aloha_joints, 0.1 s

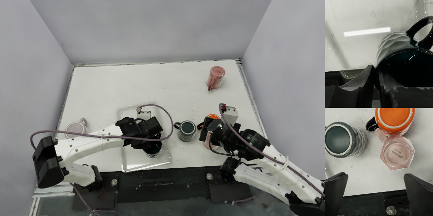R joints 47 39 47 -67 30 53, 147 -234 175, 68 -2 -74, -19 -97 -16, 84. L joints -64 83 64 -61 -19 -57, 139 77 127, 37 -2 -93, -9 -100 -2, 6. Camera -139 -7 919, 51 -2 -86, -5 -100 -1
[-1.126, 1.441, 1.125, -1.061, -0.324, -0.994, 0.07, 0.817, 0.686, 0.826, -1.178, 0.522, 0.930, 0.99]

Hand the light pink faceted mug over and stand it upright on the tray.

[-1.128, 1.447, 1.093, -1.011, -0.328, -1.006, 0.00, 0.845, 0.747, 0.805, -1.270, 0.625, 0.997, 1.00]
